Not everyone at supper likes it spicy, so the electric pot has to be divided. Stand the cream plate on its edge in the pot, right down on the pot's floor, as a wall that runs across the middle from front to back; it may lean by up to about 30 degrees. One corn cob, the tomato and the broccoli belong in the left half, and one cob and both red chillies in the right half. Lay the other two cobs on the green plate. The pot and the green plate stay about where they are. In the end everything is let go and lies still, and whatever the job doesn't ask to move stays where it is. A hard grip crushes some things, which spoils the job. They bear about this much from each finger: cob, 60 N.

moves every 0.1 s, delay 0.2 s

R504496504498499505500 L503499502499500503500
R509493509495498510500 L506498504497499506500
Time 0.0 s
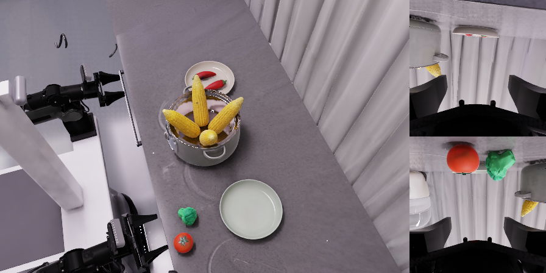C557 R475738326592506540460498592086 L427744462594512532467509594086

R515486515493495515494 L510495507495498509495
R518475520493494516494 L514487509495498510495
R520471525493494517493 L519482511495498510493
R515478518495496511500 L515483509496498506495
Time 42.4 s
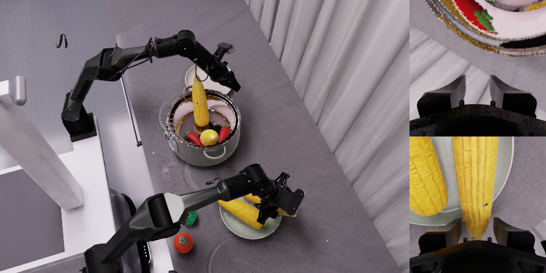C557 R562755351543590504549473583051 L529724444569570484464554576033

R474468497498494499500 L492493524505522488500
R465474494497490500510 L489496523505522489500
R461482493496487501510 L486499522505523490500
R459491491495485502513 L484500520506523491500
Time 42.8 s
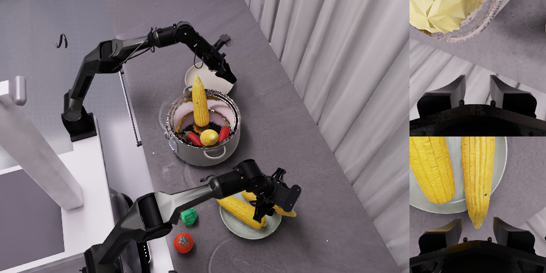C557 R557745349544589505547472584053 L527727455569567473488548587033

R459497490495485501509 L483502518506523491500
R459502488494485501512 L481506516507522492500
R460505486494485501508 L480509514507521493500
R461508486494484502512 L478509510508520494500
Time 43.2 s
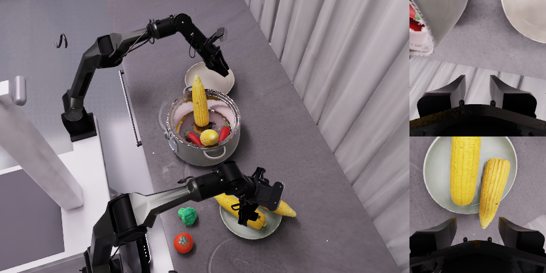C557 R543740346543590507534476591070 L521730466567566466512535593033

R461510486494484502508 L477506507509520494500
R461512486494484502500 L474503502509519494500
R460514487494485503500 L472499499510518493500
R461516487494485503500 L471499497511517493500
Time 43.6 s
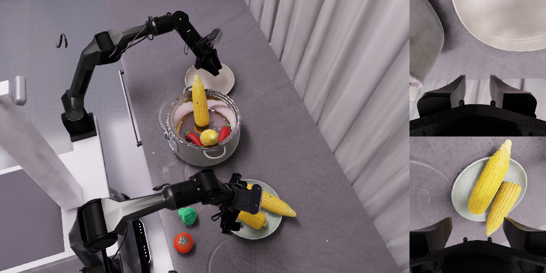C557 R529738340542590509518482597083 L514738474561571464532519593033

R461517487495485503500 L472500497512516493500
R461519487495485503500 L472501497512515493500
R461520488494485503500 L472503497512514493500
R462521488494485504500 L472504496512514494500
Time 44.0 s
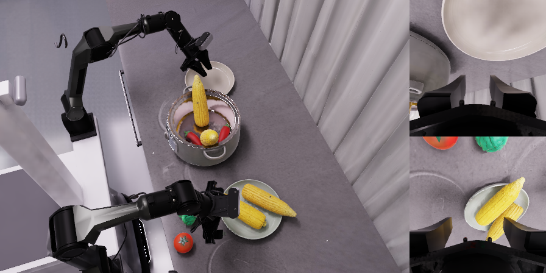C557 R515739335541590511501487599083 L504742476557575467551499586033

R462523488494485504500 L473506496513513494500
R462525488494485505500 L473508496513513494500
R463527489494485505500 L474510495513513495500
R476524494496489506500 L484506495506509496500
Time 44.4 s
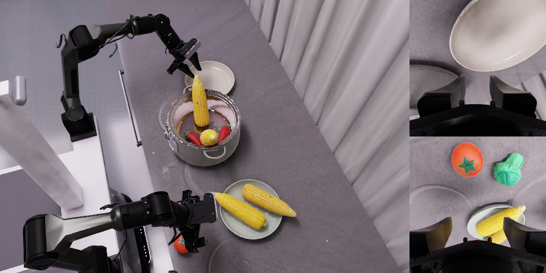C557 R502740329541590513485493599083 L493745477555579475564479574033

R479526496497490506500 L487508494504507497500
R480527497497491506500 L489509494503506497500
R479529497497491507500 L488511494504506497500
R486525499497494507500 L492509494501505498500
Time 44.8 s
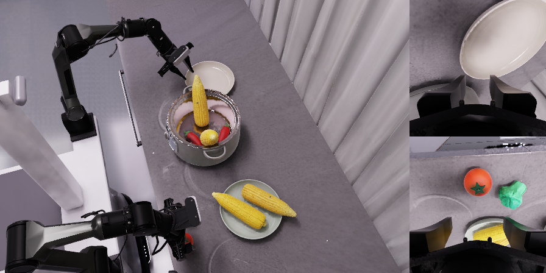C557 R492743325541590514472498596083 L486747478555581481571466561033

R492525501498495507500 L497510493499503498500
R495525502499497507500 L500512492498503499500
R496526502499497507500 L501513492498502499500
R497525502499497507500 L501512492497502499500
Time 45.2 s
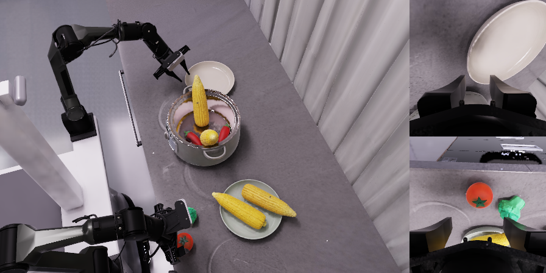C557 R488746324541590514466501594083 L483750478556582485575459552033

R497524502499498507500 L501512491497501499500
R497524503499498507500 L502511489496502499500
R496524503500498508500 L502511489496501499500
R497523503500498508500 L502509489496501499500
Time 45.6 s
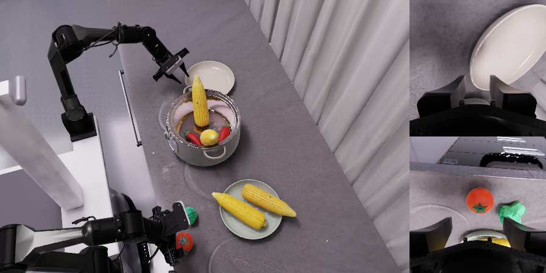C557 R487749323541590514463503593083 L482754479556582487576456548033

R498520503500498508500 L503507489494500500500
R498518503500499508500 L503504489493499500500
R498517503500500508500 L503503489492499500500
R498517504500500508500 L503503489492499500500
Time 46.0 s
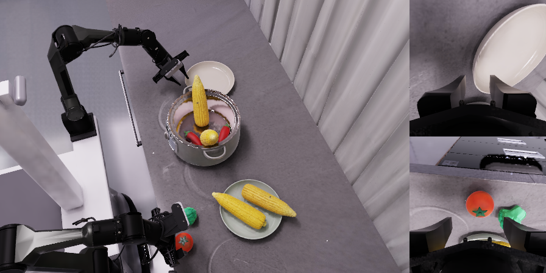C557 R486750323541590514461503592083 L482756479556582489577454544033

R498517504500500508500 L503503490492499500500
R499516503500500507500 L502503490493499500500
R499513503500500506500 L501503492494499501500
R499508502500500504500 L500504494496500501500
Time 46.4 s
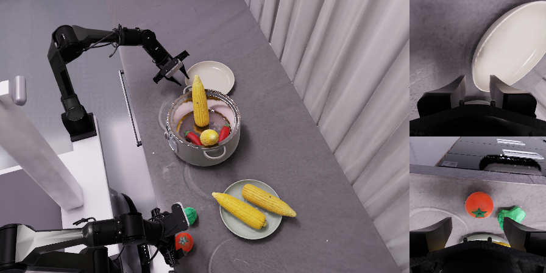C557 R486752323539591514461502592083 L483755478557581487576454546033

R499503501 L499504496497500501500
L500503498
L499502499
hold
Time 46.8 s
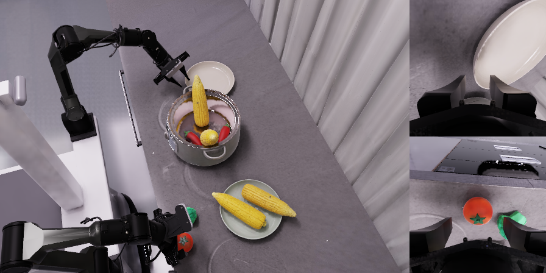C557 R486755324535593514461501592083 L483756476557581484575456548033

hold
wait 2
R504512501
R507523503
R510527504
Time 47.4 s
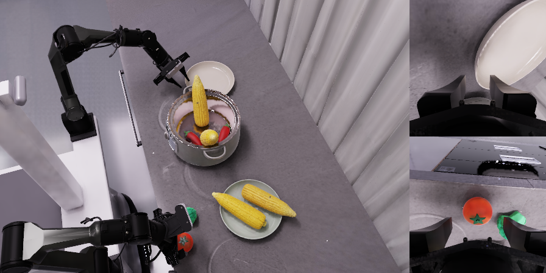C557 R486755324535593514461500592083 L483756476557581484576456548033

R510525504
R509517503
R507512502
R505506501
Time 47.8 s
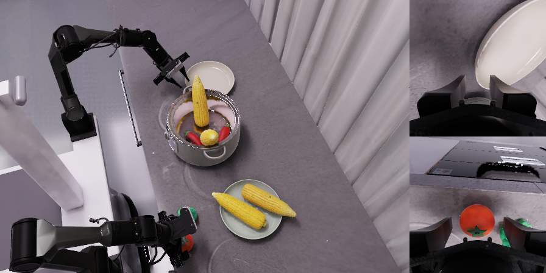C557 R488763325533593514461500592083 L483756476557581484576456548033

R503502501
R501500500500499498460
R501499500499499498460
R501499500499499498460
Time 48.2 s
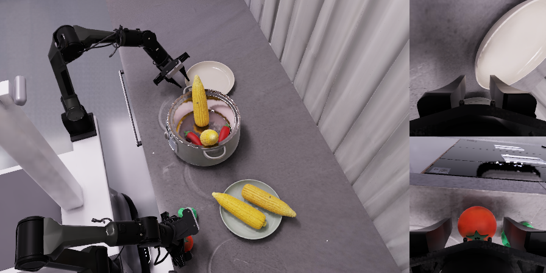C557 R489766325534593514461500592076 L483756476557581484576456548033

R501499499500499499460
R501499499500500499460
R501499498500500499460
R500499499500501499460
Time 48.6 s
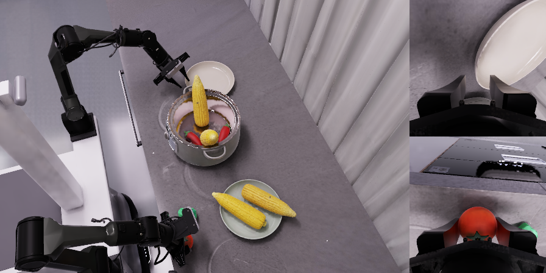C557 R489766326534593514460500592054 L483756476557581484576456548033

R500492499
R500484499
R502471503501500500490
R505460507
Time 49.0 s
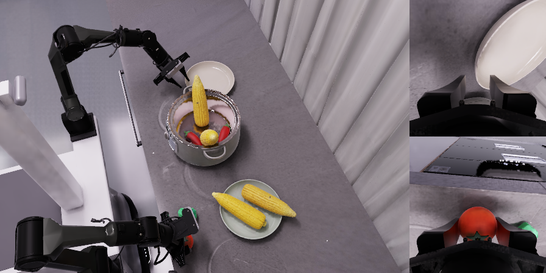C557 R489765326534593514461500592054 L483756476557581484576456548033

R511457516504499501490
R515460523506498502490
R511474518504498502490
R504489512503499502490
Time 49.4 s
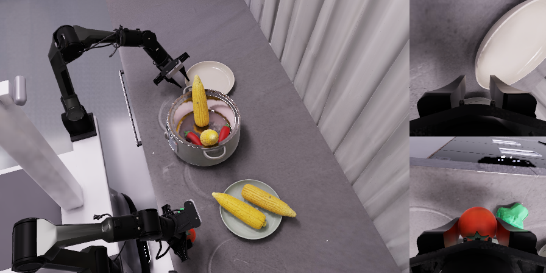C557 R492754328535592517461498592054 L483756476557581484576456548033

R499497506
R499499504
R499499504
R499498504
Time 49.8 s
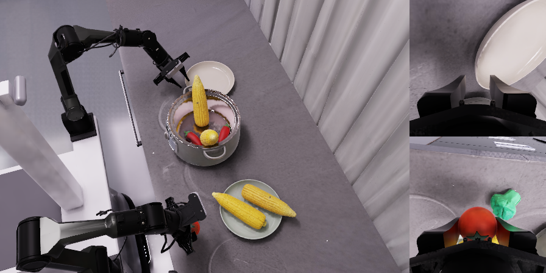C557 R494750331534592519460496591054 L483756476557581484576456548033

R499498503
R500498502
hold
hold
hold
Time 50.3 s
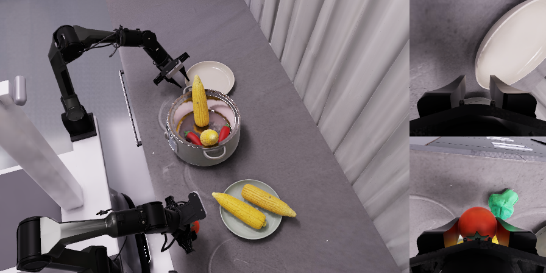C557 R494749332533592520460495591054 L483756476557581484576456548033

hold
R508494512503499501490
R515487523506499502490
R518485526507499502490
R518483529508499501490
R518482531508499502490
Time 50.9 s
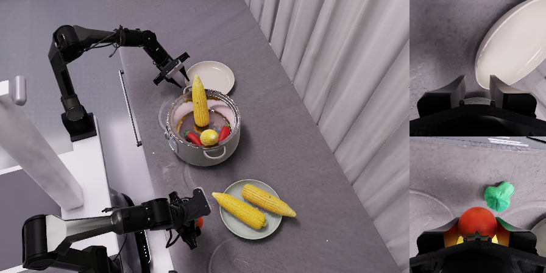C557 R498747336532592523459491591054 L483756476557581484576456548033

R520481533509499502490
R514484525508499501490
R514483525508499501490
R515481528509498501490
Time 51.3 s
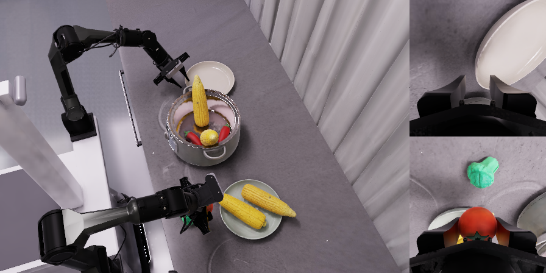C557 R504742347529590531458482589054 L483756476557581484576456548033

R518477533510498501490
R512480527508499500490
R511479527508499500490
R513477530509499500490
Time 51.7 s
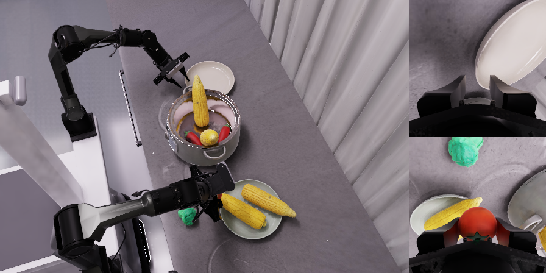C557 R511738356526588539458474587054 L483756476557581484576456548033

R516473534511498500490
R510476527509499500490
R509474528510499500490
R510472531510498500490
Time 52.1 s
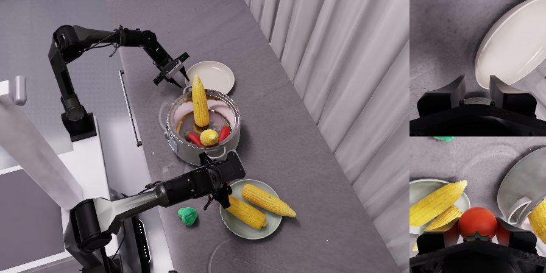C557 R518734366524585546457467584054 L483756476557581484576456548033

R512468536512498499490
R507471528510499499490
R504470529510499499490
R504467533511498498490
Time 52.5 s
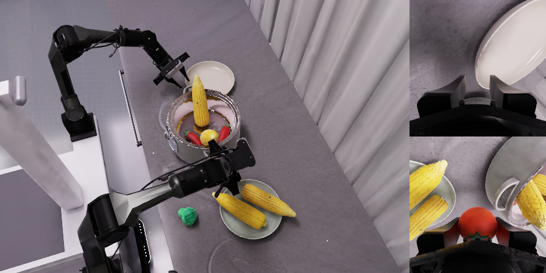C557 R522731375522583552457460581054 L483756476557581484576456548033

R505464539512498498490
R501467530511498498490
R497468531510499498490
R495466535511499497490
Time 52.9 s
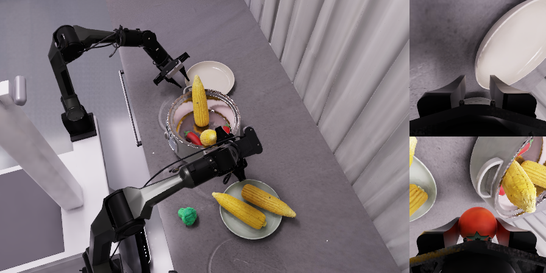C557 R527728387520579559457453577054 L483756476557581484576456548033

R494463542512499496490
R492465532510498496490
R490465533510499496490
R489464535511499496490
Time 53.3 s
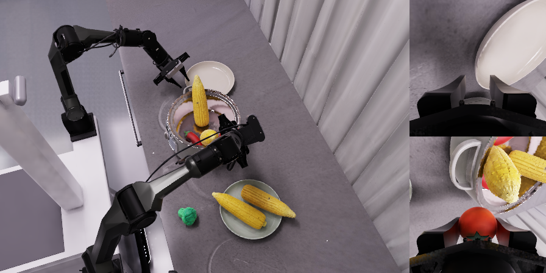C557 R528727398518576562457449575054 L483756476557581484576456548033

R487463540511499496490
R488464530510499496490
R485466529509500496490
R482468531509500496490
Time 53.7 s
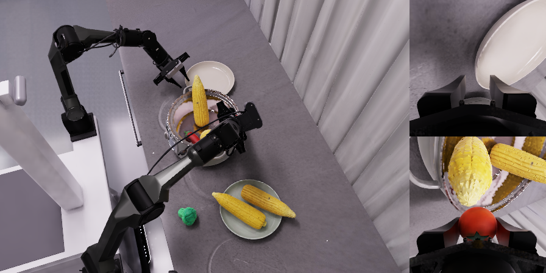C557 R526727410516573566457445571054 L483756476557581484576456548033

R480468535509500496490
R484465527509500495490
R483470524508500497490
R481474524507501498490
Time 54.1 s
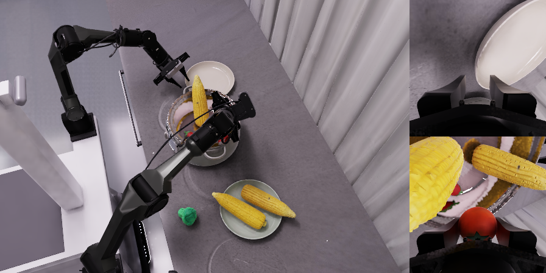C557 R521729422514572568457443570054 L483756476557581484576456548033

R479478526507501499490
R482487523506501499490
R488493519505501499490
R495485511506501497490
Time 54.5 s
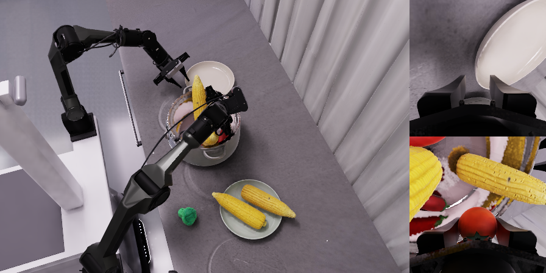C557 R515735431510574567460442571054 L483756476557581484576456548033

R501485505506502496490
R504485503507502494490
R505481504508501493490
R503475504509500492490
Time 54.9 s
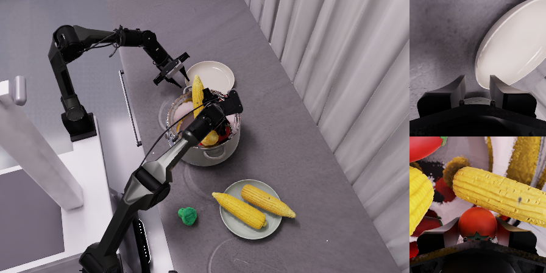C557 R513748435508576564463442573054 L483756476557581484576456548033

R501463504510500493490
R499457503509500493490
R498455501508499494514
R498455501508499494514
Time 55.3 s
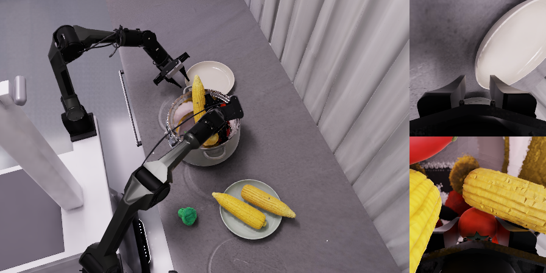C557 R514752435509576565463442573054 L483756476557581484576456548033

R499455500508500494511
R499458499507500494500
R499460499507500494500
R499465500507500495500
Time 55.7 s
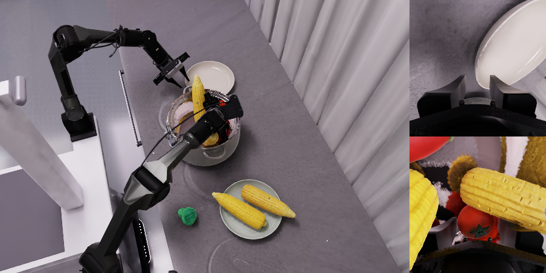C557 R514751436509575565462442572066 L483756476557581484576456548033

R500475500505500497500
R501487501503500499500
R501497500
R500489498
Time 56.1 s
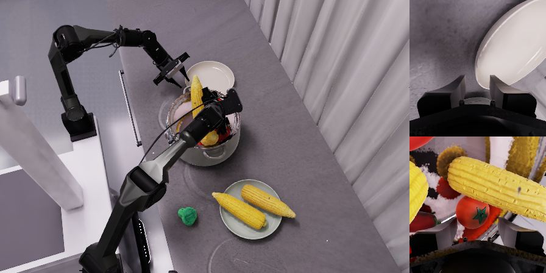C557 R514742436512571569459440568067 L483756476557581484576456548033

R499480496
R498465491500501499500
R499459487499503499500
R508463471497506496506
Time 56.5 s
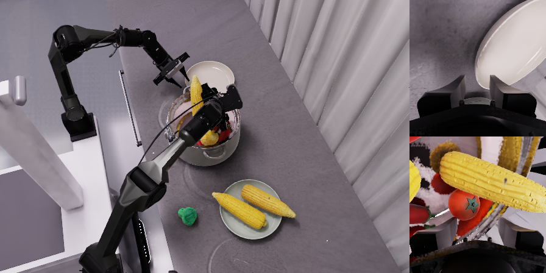C557 R513735436512569572458438567067 L483756476557581484576456548033

R517466456495508494506
R522479451493509494510
R522487451492509495508
R519494453491508496500
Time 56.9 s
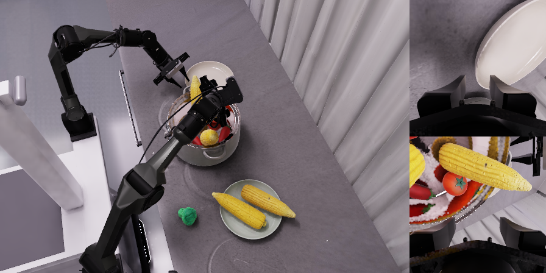C557 R516718426520568570458441569076 L483756476557581484576456548033

R513502468493506497500
R508506467491507498505
R505508463490508499505
R505507457489511500500
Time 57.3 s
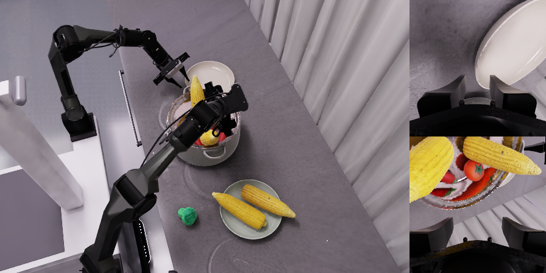C557 R519714414527571564461447575082 L483756476557581484576456548033

R507507468491509500500
R499511468491510501500
R490517466489512503500
R487520465488513504500
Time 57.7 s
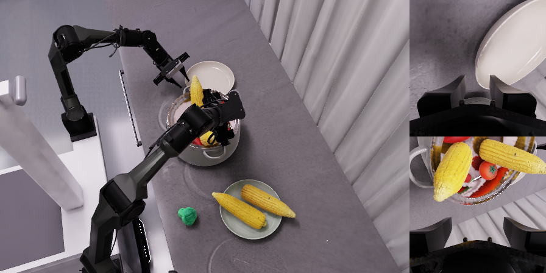C557 R518712404533575558466452581084 L483756476557581484576456548033

R483520468489514504500
R479523469489514505500
R477527469489515505500
R479530468489516505500
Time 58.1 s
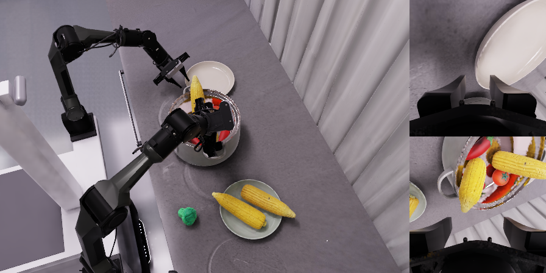C557 R511713393537580548478457588084 L483756476557581484576456548033

R482534467488517505500
R485535468488516504500
R489538467488516504500
R492540465487517504500
